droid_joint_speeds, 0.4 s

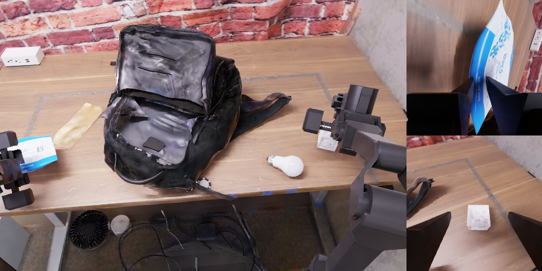R joints -24 94 55 -1 0 0, 411 -432 119, 70 -30 -64, -40 -91 -1, 86. L joints 29 96 54 -8 11 -78, 387 427 79, 65 13 -75, 73 18 66, 16. Camera -120 -25 739, 65 -4 -76, -9 -100 -2

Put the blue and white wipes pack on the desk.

[0.00, 0.00, 0.00, 0.00, 0.00, 0.00, 0.01, 0.13, 0.19, -0.17, 0.35, 0.03, 0.02, 0.88]
